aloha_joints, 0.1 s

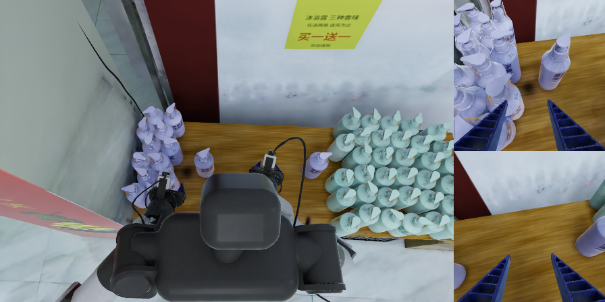R joints -7 -27 48 -130 31 86 -25, 350 -164 241, 77 -17 -61, -21 -98 0, 58. L joints 29 44 -28 -144 -18 46 46, 277 197 245, 78 -15 -61, -19 -98 0, 58. Camera -40 3 1474, 34 -1 -94, -1 -100 0
[0.506, 0.772, -0.486, -2.511, -0.309, 0.803, 0.800, 0.56, -0.115, -0.471, 0.844, -2.273, 0.532, 1.507, -0.434, 0.56]

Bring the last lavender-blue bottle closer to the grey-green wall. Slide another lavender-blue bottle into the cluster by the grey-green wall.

[0.424, 0.758, -0.525, -2.495, -0.276, 0.846, 0.834, 0.56, -0.075, -0.467, 0.774, -2.282, 0.548, 1.536, -0.410, 0.56]
